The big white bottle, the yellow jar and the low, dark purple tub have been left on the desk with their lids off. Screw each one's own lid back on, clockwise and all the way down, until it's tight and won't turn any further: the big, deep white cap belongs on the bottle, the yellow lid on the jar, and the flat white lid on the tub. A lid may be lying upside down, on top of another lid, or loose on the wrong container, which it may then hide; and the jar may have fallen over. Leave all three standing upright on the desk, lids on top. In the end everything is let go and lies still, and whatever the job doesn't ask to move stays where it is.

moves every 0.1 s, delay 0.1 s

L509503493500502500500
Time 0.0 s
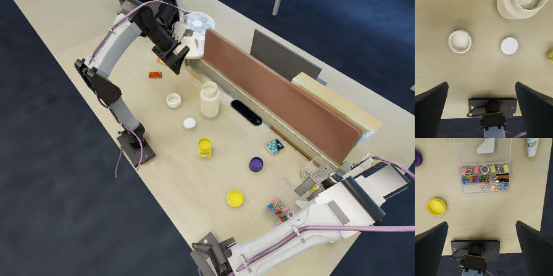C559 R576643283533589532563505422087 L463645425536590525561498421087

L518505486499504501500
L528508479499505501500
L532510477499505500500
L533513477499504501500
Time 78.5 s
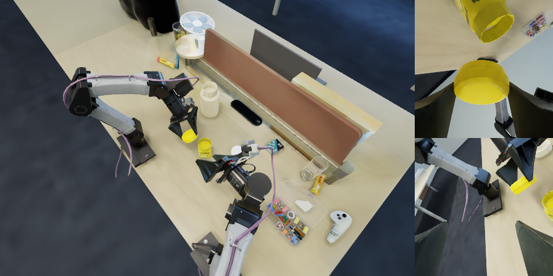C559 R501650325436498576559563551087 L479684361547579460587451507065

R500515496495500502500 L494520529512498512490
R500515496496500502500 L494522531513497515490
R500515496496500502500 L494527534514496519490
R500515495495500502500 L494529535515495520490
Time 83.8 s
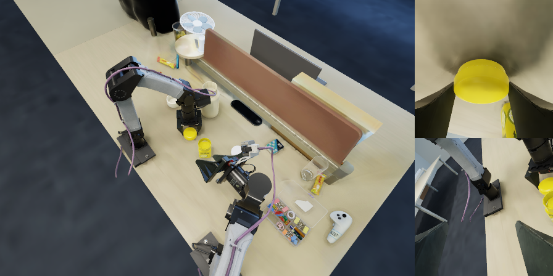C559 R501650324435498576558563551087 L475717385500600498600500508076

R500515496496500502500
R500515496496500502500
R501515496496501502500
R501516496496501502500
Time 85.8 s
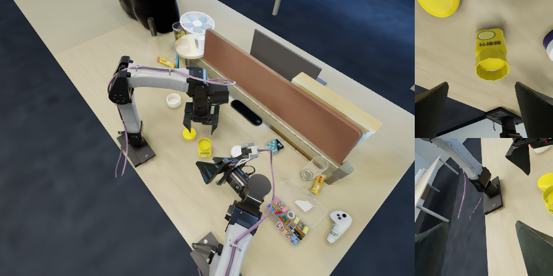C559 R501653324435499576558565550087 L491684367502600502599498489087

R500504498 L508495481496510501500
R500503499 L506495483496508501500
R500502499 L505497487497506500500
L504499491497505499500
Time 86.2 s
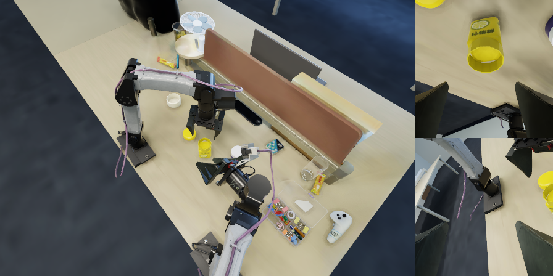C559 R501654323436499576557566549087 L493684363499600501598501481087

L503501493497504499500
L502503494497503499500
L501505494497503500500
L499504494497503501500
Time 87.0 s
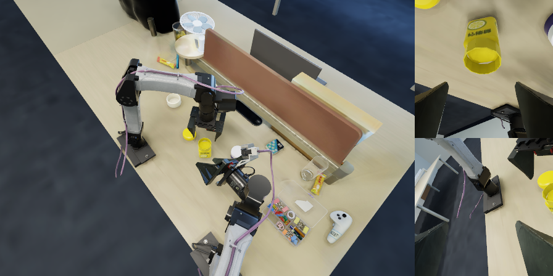C559 R501654323436499576558565549087 L494685362500600501598500480087

L498499494497503501500
L499499494497503500500
L499499495497503500500
L499499494497503500500
L499499494497503500500
L499499495498503500500
L499499495498503501500
L499499495498503500500
L499499495497503500500
L499499495497503500500
L499499495498503500500
L499499495498502500500
L499499495498502500500
L499499495498502500500
L499499495498502500500
L499499495498502500500
L499499495498502500500
L499499496498502500500
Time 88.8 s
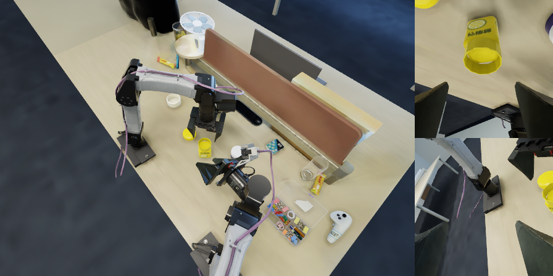C559 R501654323436499576558565549087 L493686362500600500598500479087

L499499497
hold
hold
hold
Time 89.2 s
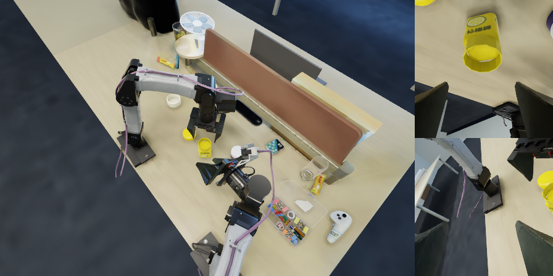C559 R501654323436499576558565549087 L493686361500600499598500478087

hold
L500508499
L501517499
L499522499
L498520500
L498517500
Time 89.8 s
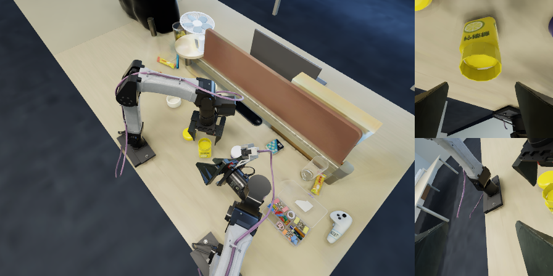C559 R501654323436499576558565549087 L494691361500600499597499478087

L499512500
L500510500
L500509500
L500510500
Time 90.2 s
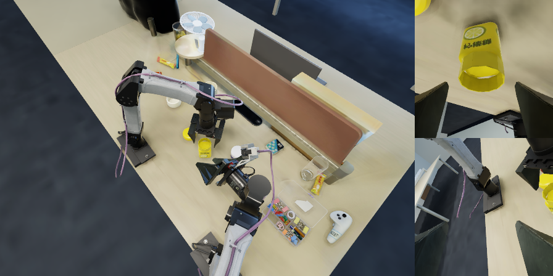C559 R501654323436499576558565549087 L493695361501600499597499478087

L500509500
L500509500
L500510500
L499509500
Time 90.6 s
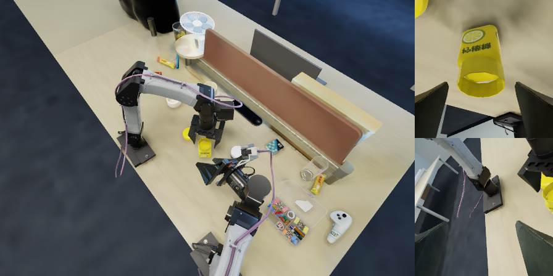C559 R501654323436499576558565549087 L493698361501600499597498478087

L499506500
L500504500
L501503501
L501503500
L501503500
L501503500
L501503500
L501503501
L501502500
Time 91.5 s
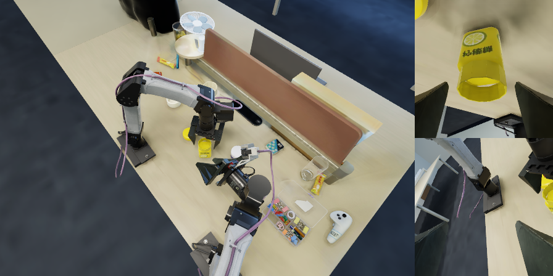C559 R501654323436499576558565549087 L493699361500600499597499478087

hold
hold
hold
L501500501500500500460
L501500500500500500460
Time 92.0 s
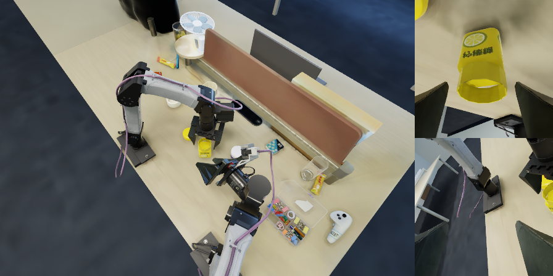C559 R501654323436499576558565549087 L493700361500600499597500478078

L501500500500500500460
L501499501500500500460
L501500501500500500460
L501499501500500500460
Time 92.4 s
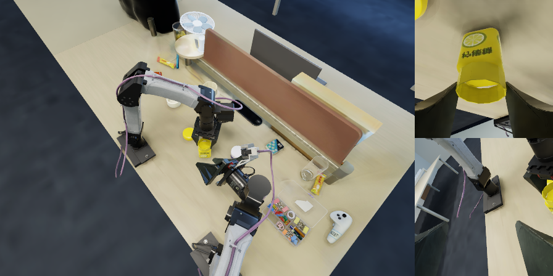C559 R501654323436499576558565549087 L493700361500600499597500477058

R501494503502500504500 L501494501
R502487506504499507500 L501488501
R504478508505498515500 L502477500
R504475508504496521500 L504466500
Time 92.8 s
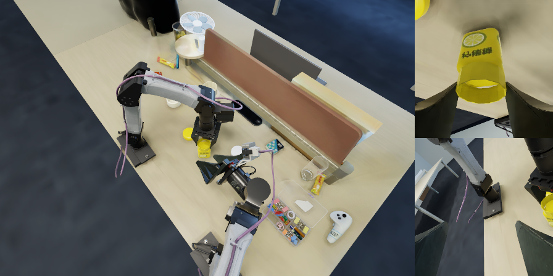C559 R502649324435491575558559557087 L492699361498600499597502477058

R499478501498497524500 L507455499494500491490
R495482495493498524500 L505449498489500485490
R492485500494500518500 L499445497484500481490
R492485507498502511500 L496441497481500477490
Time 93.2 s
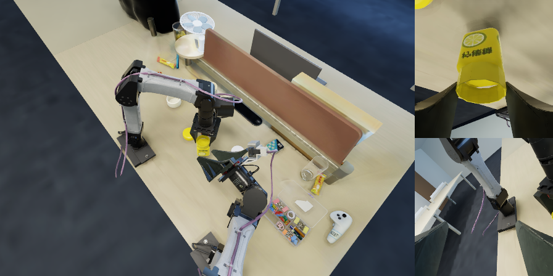C559 R501643324435477573546565561087 L492691360501600494597498477058

R492489511499502506500 L491445495479501477490
R495489512501503504500 L487451491478502479490
R498487509504503501500 L486451490477503480490
R500487507504503500500 L486447488477503479490
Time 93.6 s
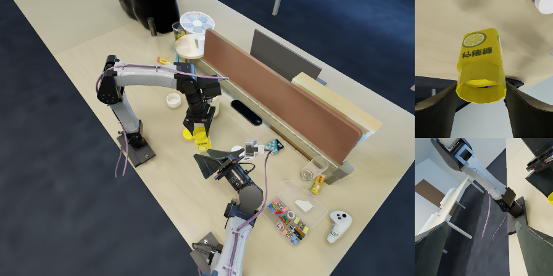C559 R498643326437476574541571558087 L489677360521595476595474481058

R501487506504502500500 L486444489476503477490
R500487505504502499500 L485443488476503476490
R500487505505502499500 L484444488476503476490
R500486504505501499500 L484444487476504476490
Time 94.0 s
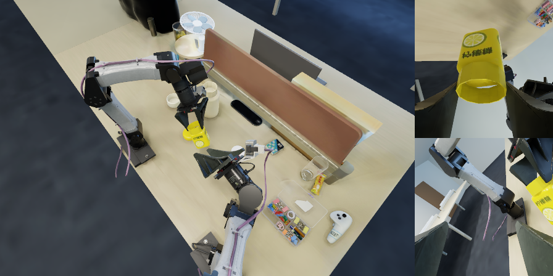C559 R499643326438476575541572557087 L486665359538582458588454490058

R500486504505501499500 L485445485476505476490
R500486504505501499500 L486445483476505475490
R500486504505501499500 L487447479476506476490
R500486504505501499500 L487450477477507479490
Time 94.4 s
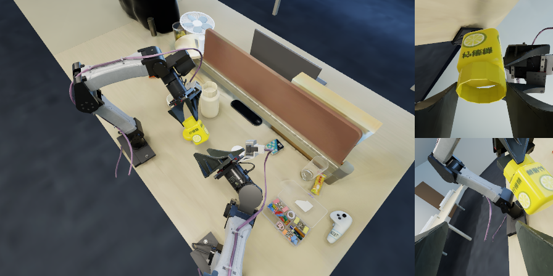C559 R499643327438476575541572557087 L483653357553563443576435500058

R500486504505501499500 L487456479479507483490
R500488504504501500500 L488462481481506487490
R500493503 L488466483483505489490
R500498502 L488469485485504491490
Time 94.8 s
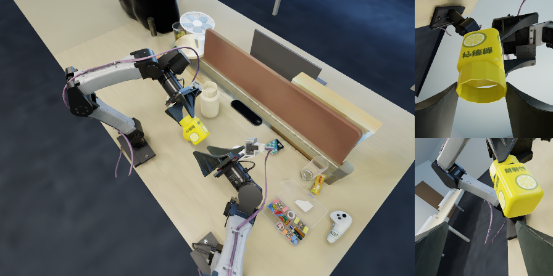C559 R499640327438474574542569559087 L482645352559545433565424506058

R500499502 L487472486486504493490
L488475488488504495490
L488477488489504495490
L488478487490505495490
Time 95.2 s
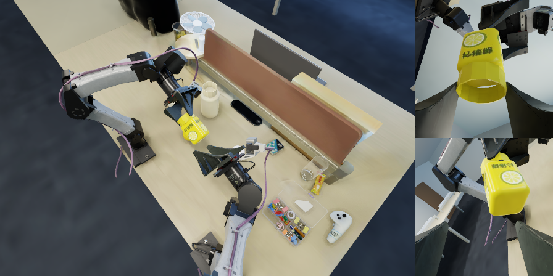C559 R499640327438474574542569559087 L482641350561536429560421512058

L486478487490505495490
L486479488491505495490
L487482490492504497490
L488484492494504498490
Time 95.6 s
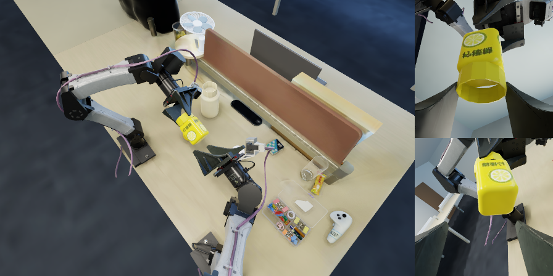C559 R499640328439474574542569559087 L481639348561531427557419514058

L490486493495503498490
L491486494495503497490
L491486494496503497490
L490487494496503497490
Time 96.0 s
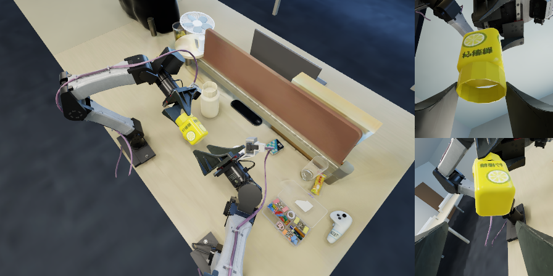C559 R499640328439473574542569559087 L481638348561529426558420516058

L490487494496503497490
L490487494496503497490
L490487494496503497490
L490487494496503497490
L490487494496503497490
L490486494496503497490
L491487494496503496490
L491487494496504496490
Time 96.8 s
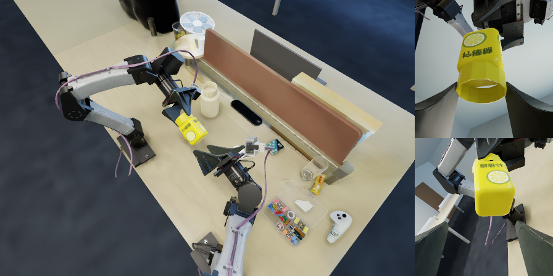C559 R499640328439473574542569559087 L481638347561529426558420516058

L490487494496504497490
L490487494496504497490
L490487494496503497490
L490487494497503497490
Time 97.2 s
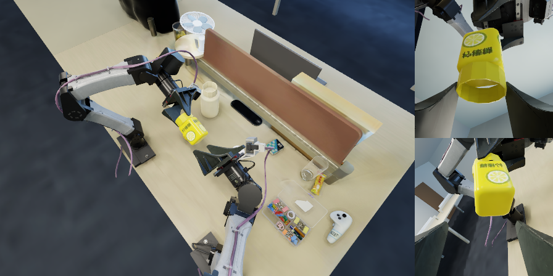C559 R499640328439473574542569559087 L481638347561529426558420516058

L491487495497503497490
L491487495497503497490
L491486495497503497490
L491486495497503497490
L491486495497503497490
L491486495497503496490
L491486495497503496490
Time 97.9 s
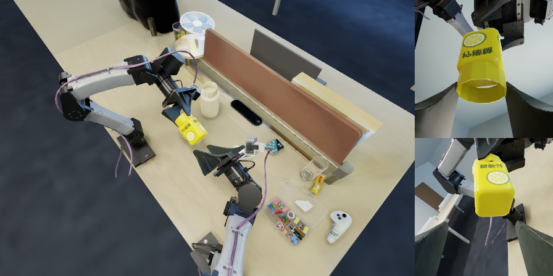C559 R499640328439473574542569559087 L481639347561529426558420516058

L491486495497503496490
L491486495497503496490
L491486495497503496490
L491486495497503496490
L492487495497503497490
L495490497498502498490
L498494499
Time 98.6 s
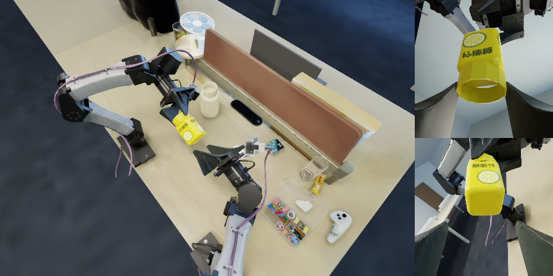C559 R499640328439473574542569559087 L479637346560526424557419517058

L499495500
L500495500
L500495500
R496498506 L500495500
R492496512 L500495500
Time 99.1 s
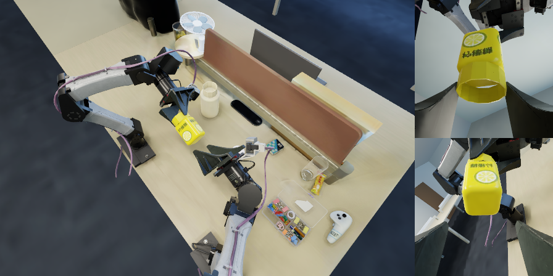C559 R498640328438473574542569559087 L479636346559526424556419517058

R491496516 L500496500
R493497517 L500496500
R494498515 L500496500
R496498512 L500496500
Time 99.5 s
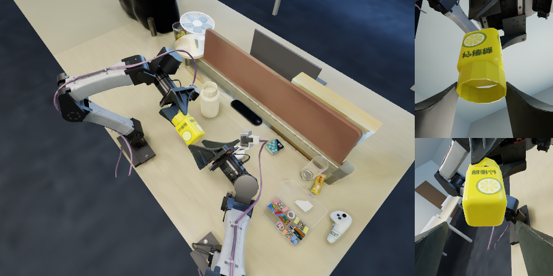C559 R494638332437473573540570560087 L478636346559526424557419517058

R498499510 L500496500
R498499510 L500496500
R497500509 L500497500
R498501508
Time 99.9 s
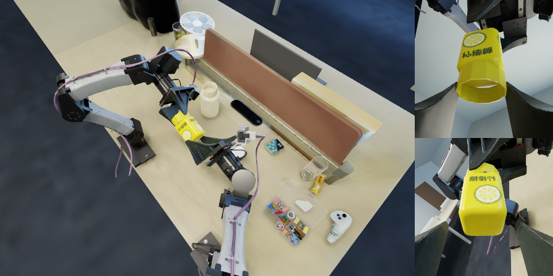C559 R492637335438473573540569560087 L479635346560525424556419517058

R499501507
R498501508
R499502506
R500502504
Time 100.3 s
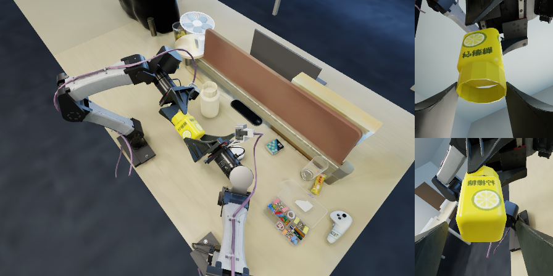C559 R491636336438473573541569560087 L478635346560525424556419517058

R501503503
R501503502
R501503502
R501503502
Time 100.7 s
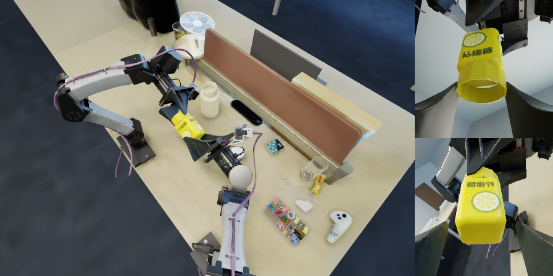C559 R491636337438473574541569560087 L478635346560525424556419517058

R501503502
R501503502
R501502501
hold
hold
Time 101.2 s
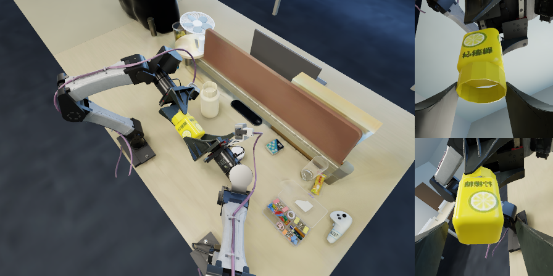C559 R491637337438474574542569559087 L478635346560525424556419517058

hold
R500500500500500500460
R500500500500500500460
R500500500500500500460
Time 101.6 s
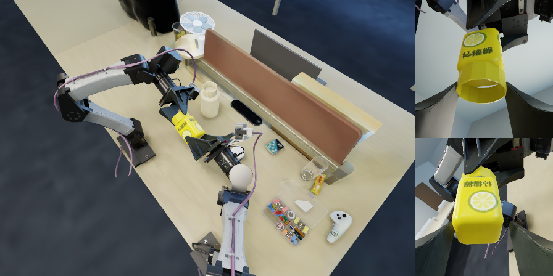C559 R491637337438474574542569559062 L479635346560525424556419517058

R501501500500500500460
R501501500500500500460
R501501500500500501460
L500499500500501500530
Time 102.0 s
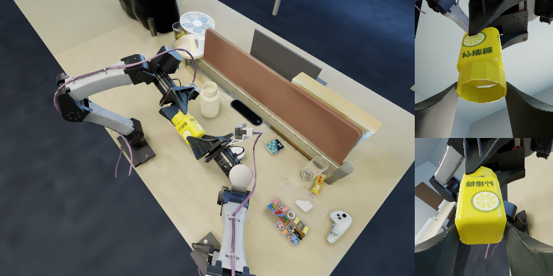C559 R491637337438474574542569559054 L479635346560526424556419517058

L500499500500501500530
L500500500500500499526
L502506501
R500498498 L502508502
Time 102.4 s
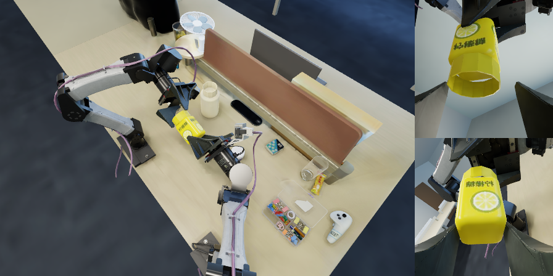C559 R491638338438474574542569559054 L478633345559523422555418517087

R500499498 L502510502501498502500
L502510502502498502500
L499509506502498502500
L497508510502498502500
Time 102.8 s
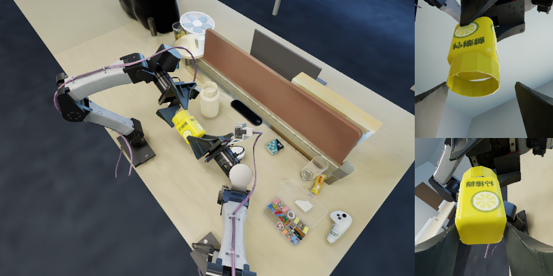C559 R491637338438474574542569559054 L477632345558523422556419518087

L493504518503498500500
L490501523505498497500
L491503527506499493500
L492506529509500489500
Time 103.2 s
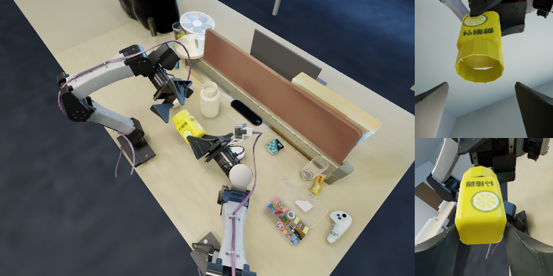C559 R491637338438473574542569560054 L473631350558524422564427524087

L504522525511500488500
L513537520514500487500
L513540513510499494500
L514546508503496504500
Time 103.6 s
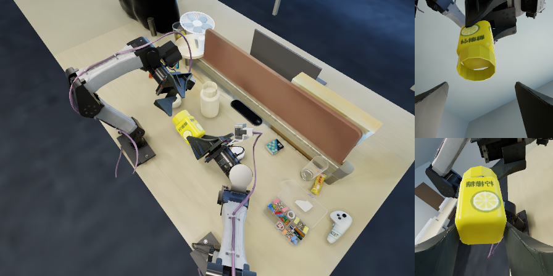C559 R491637337438474574541569559054 L476634357562523425554418519087

L517549505501493508500
L518551503499491513500
L511540500496492516500
L515541502495487519500
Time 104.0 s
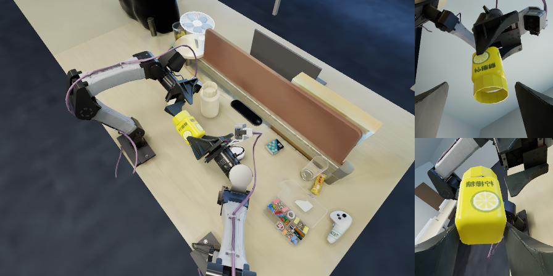C559 R491638337438474574541569559054 L482645360565522428548414517087

L522546504497483518500
L520544504496483519500
L516545510497481526500
L513545517501480529500
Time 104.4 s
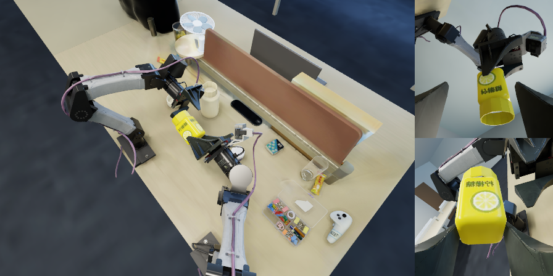C559 R491637337438473574541569559054 L487651359570525433550416522087

L506545520507482529500
L502543523512485528500
L496537524516490525500
L492536525519494523500
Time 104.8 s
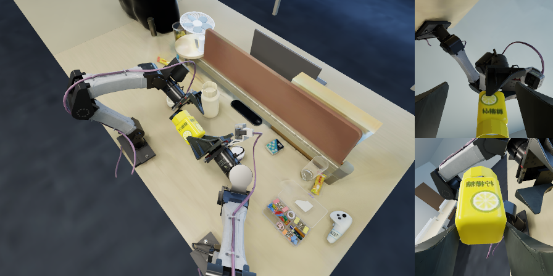C559 R491637337438473574541569559054 L487660361567547442572438533087

L489539525521495522500
L487541527522496522500
L488544529522494522500
L491547531522492523500
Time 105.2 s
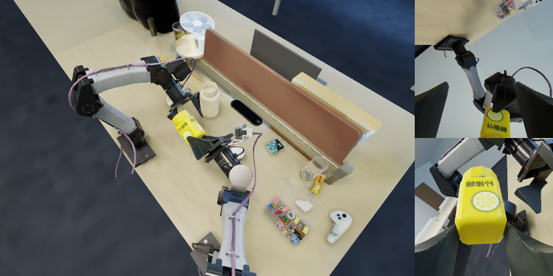C559 R491637337438473574541569559054 L484667366556567450583452529087

L493548532522489523500
L493547532521487524500
L493544530519486526500
L492542530518485526500
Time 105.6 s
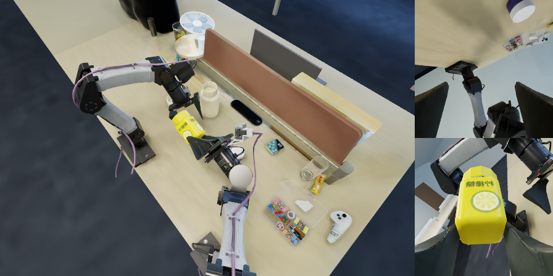C559 R491637337438473574541569559054 L483677372545583466589464529087

L490538529518486527500
L486535528518487528500
L485534528519489528500
L483534528520490527500
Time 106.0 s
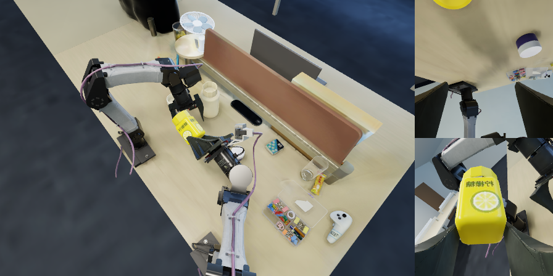C559 R491637337438473574541569559054 L482685376527594478592482535087

L483534525518493523500
L485532523516495518500
L485529520514496515500
L485527516512497513500
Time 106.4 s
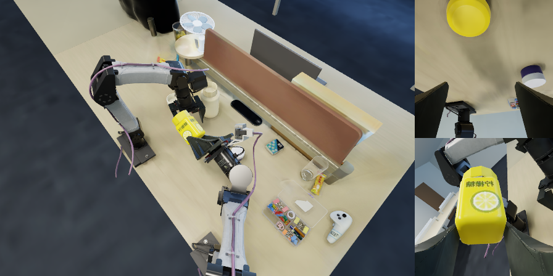C559 R491637337438473574541569559054 L480691380511599489592494540087

L486523514510498511500
L485523512508499510500
L484524510507500509500
L484526509507500509500
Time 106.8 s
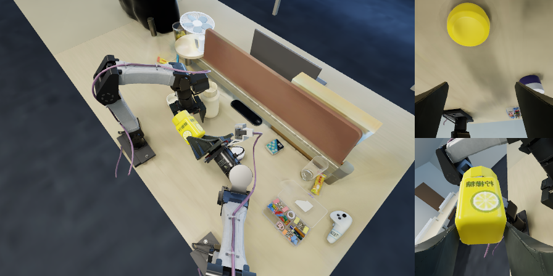C559 R491637337438473574541569559054 L481694382508599493591495541087

L483527508506500509500
L482527507506500509500
L482523507506500509500
L482520507506500509500
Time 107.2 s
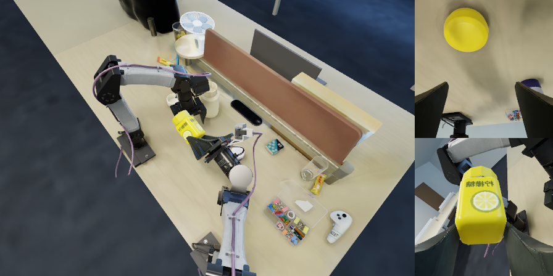C559 R491637337438473574541569559054 L481697382508599494591495541087

L483518507506500509500
L483518507506500509500
L483518507506501509500
L483518507506501509500
L483518507506501509500
L483518507506501509500
L483517507506501508500
L483517507506501508500
L486514507505501507500
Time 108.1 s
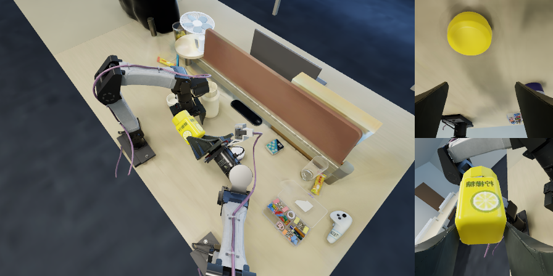C559 R491637337438473574541569559054 L479698382506600494591497541087

L489511507505501506500
L489511507505501506500
L489511507505501506500
L489510507505501505500
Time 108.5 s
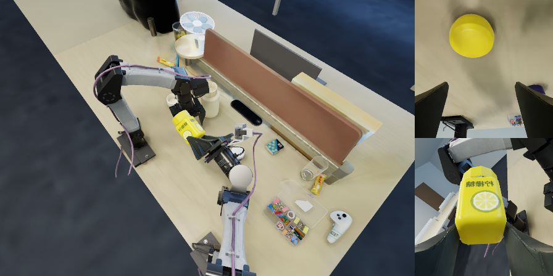C559 R491637337438473574541569559054 L479699382505600495591498541087

L489510507505501505500
L489510507505501505500
L489510506505500505500
L489510506505500505500
L491507506504500505500
L493506505504501504500
L493506505504501504500
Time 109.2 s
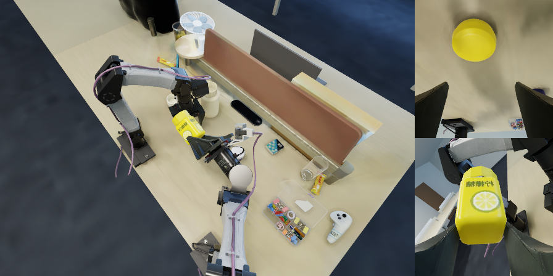C559 R491637337438473574541569559054 L478700382504600496591498541087

L493506505503501503500
L493506504503501503500
L493506504503500503500
L493506504503500504500
L488513505504501505500
L484521506505501506500
